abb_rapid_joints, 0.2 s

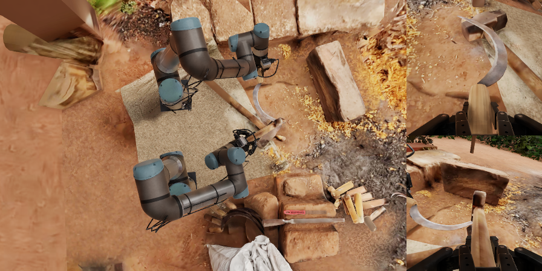R joints 99 -97 130 5 80 -20, 395 -3 229, 75 30 -59, 48 -86 18, 33. L joints 100 -71 123 -138 -123 267, 457 320 116, 3 -55 -84, -97 -22 11, 37. Camera 137 36 2050, 0 -1 -100, 100 -8 0
T_ROB_R: MoveAbsJ [98.5,-97.1,129.7,4.5,79.6,-20.2], vmax, fine, tool0;
T_ROB_R: g_MoveTo 32.5;
T_ROB_L: MoveAbsJ [100.1,-71.0,123.1,-137.8,-123.3,267.3], vmax, fine, tool0;
T_ROB_L: g_MoveTo 36.6;

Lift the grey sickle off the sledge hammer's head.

T_ROB_R: MoveAbsJ [111.3,-93.9,119.8,5.3,91.6,-10.7], vmax, fine, tool0;
T_ROB_R: g_MoveTo 0.0;
T_ROB_L: MoveAbsJ [105.4,-77.8,119.5,-131.5,-116.8,259.2], vmax, fine, tool0;
T_ROB_L: g_MoveTo 0.0;
